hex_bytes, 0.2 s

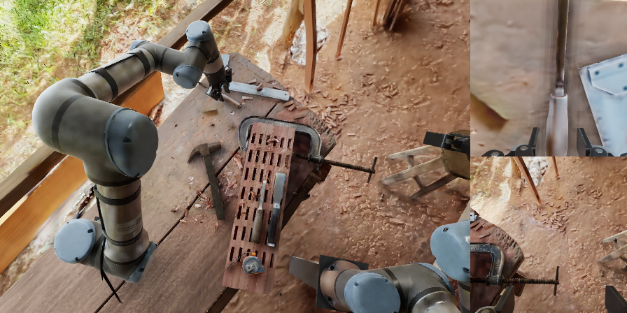R 480 599 214, 8 89 45, 98 1 -19, 87. L -43 982 543, 21 97 -14, 55 0 84, 40. Camera 1013, 0 96 28, 100 0 0

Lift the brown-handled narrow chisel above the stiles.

80080080080080080000080D7FE81980080080088B
